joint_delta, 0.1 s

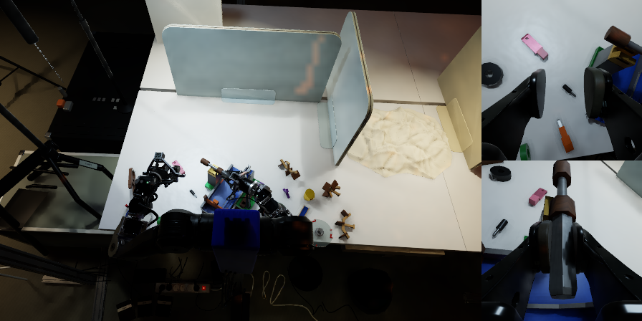R joints 16 12 -35 74 -6 24 7, 343 60 160, 54 80 -26, 84 -49 25, 18. L joints 1 -47 -3 110 -58 8 56, 319 270 239, 68 -19 -71, -10 -98 16, 38. Camera -200 -13 1278, 48 1 -88, 4 -100 1

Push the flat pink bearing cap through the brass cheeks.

R503501497501494497506485 L498500501498498503504501
